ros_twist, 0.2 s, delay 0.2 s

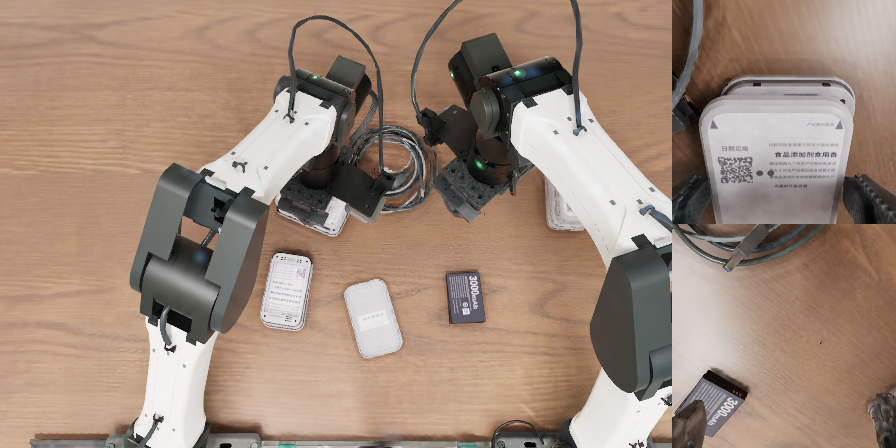R 339 -135 109, -2 0 -100, 65 -76 -1, 79. L 360 79 33, -8 4 -100, -91 41 9, 59. Camera 26 38 890, 33 2 -95, 0 -100 -2

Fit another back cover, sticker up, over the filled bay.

right_twist: {linear: {x: 0.000, y: 0.000, z: 0.000}, angular: {x: 0.00, y: 0.00, z: 0.00}}
right_gripper: {position: 0.078}
left_twist: {linear: {x: 0.001, y: 0.003, z: 0.001}, angular: {x: 0.00, y: 0.00, z: 0.00}}
left_gripper: {position: 0.054}
